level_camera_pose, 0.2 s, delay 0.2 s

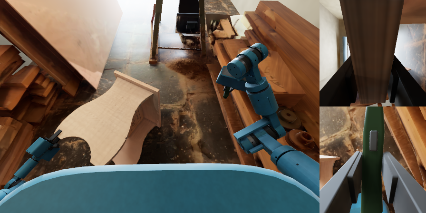R 347 519 490, 16 92 36, 90 1 -43, 21. L -605 766 363, 42 0 91, 0 100 0, 23. Base. Camera 1263, 0 81 59, 100 1 0
R587630372516592536590501457021 L349691341542500591500600500023 B500500500

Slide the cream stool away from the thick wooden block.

R587630372516592536590501457000 L347692341541500591500600499016
